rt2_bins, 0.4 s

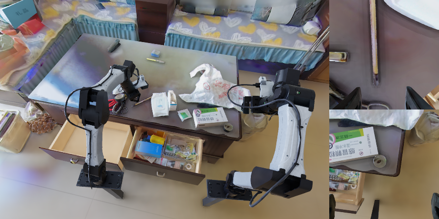R 269 -351 630, 47 0 -88, 3 -100 2, 98. L 445 206 410, 14 -20 -97, -80 -60 1, 44. Camera -177 10 1217, 57 2 -82, 7 -100 3

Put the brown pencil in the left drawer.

0 128 128 128 128 128 128 0 136 123 128 127 126 126 146
